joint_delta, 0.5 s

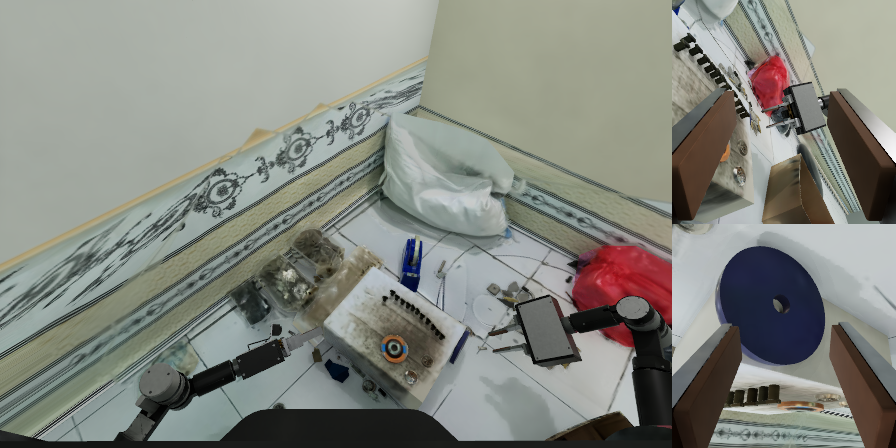R joints 103 -74 -71 -76 51 102 74, 456 -408 120, 8 64 -76, -100 3 -8, 37. L joints -67 -96 118 -109 -73 41 23, 429 51 248, 43 -90 -1, -38 -19 90, 38. Torso joints 72. Base. Camera 134 -1 941, 67 1 -75, 0 -100 -1

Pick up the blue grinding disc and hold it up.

R628537390589452576399499 L500500500500500500500501 B500500500
